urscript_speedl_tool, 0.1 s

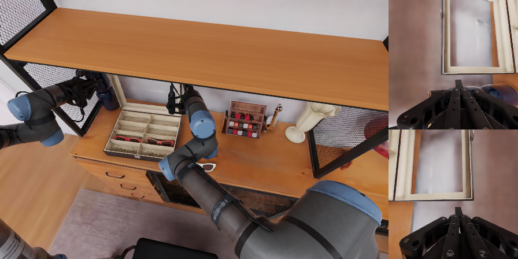R -37 587 590, -22 36 91, 5 -92 38, 0. L -423 584 628, 46 35 81, -5 93 -37, 0. Camera 855, 0 85 53, 100 0 0

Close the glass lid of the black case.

speedl(in_tool([0.002, 0.007, 0.026, 0.00, 0.00, 0.00]), a=5) # right
rq_move(254) # right
speedl(in_tool([-0.009, -0.014, 0.048, 0.00, 0.00, 0.00]), a=5) # left
rq_move(255) # left
